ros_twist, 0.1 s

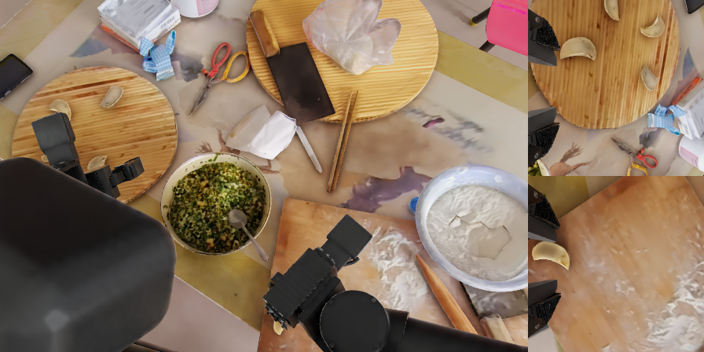R 229 -162 93, 9 -5 -99, -46 -89 0, 45. L 372 228 117, 59 14 -80, 48 -85 21, 49. Camera 52 -149 995, 40 11 -91, 28 -96 0

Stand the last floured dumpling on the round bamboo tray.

right_twist: {linear: {x: 0.052, y: -0.047, z: 0.034}, angular: {x: -0.01, y: -0.01, z: 0.03}}
right_gripper: {position: 0.046}
left_twist: {linear: {x: -0.053, y: -0.130, z: 0.075}, angular: {x: -0.22, y: -0.08, z: -0.42}}
left_gripper: {position: 0.050}
